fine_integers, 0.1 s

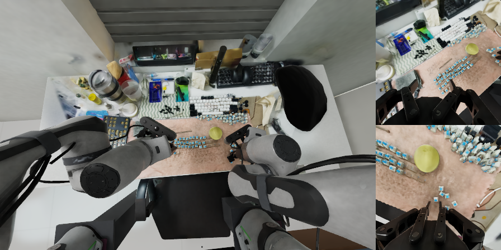R 312 -323 33, -1 0 -100, 43 -90 -1, 27. L 398 9 121, 33 -24 -91, -58 -82 1, 88. Camera 320 -65 714, 21 -5 -98, -7 -100 4
31165,-32336,3267,-30574,-6923,178,2675,39835,930,12136,28133,-8910,5940,8832

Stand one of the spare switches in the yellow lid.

31692,-32245,2446,-30528,-7032,86,2631,39845,941,12136,28129,-8937,5943,8840
